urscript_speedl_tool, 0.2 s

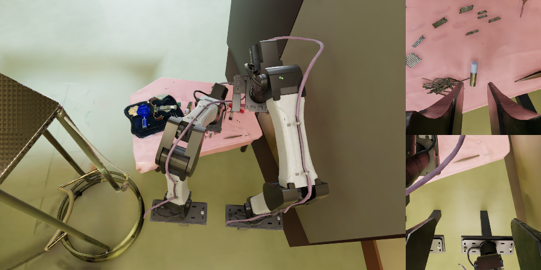R 155 604 401, 2 88 48, 100 1 -6, 87. L 37 870 468, 6 95 31, 98 -1 -17, 27. Camera 906, 0 89 46, 100 0 0

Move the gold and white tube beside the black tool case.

speedl(in_tool([0.000, 0.000, 0.000, 0.00, 0.00, 0.00]), a=5) # right
rq_move(0) # right
speedl(in_tool([-0.013, -0.002, 0.047, 0.01, -0.13, 0.06]), a=5) # left
rq_move(177) # left
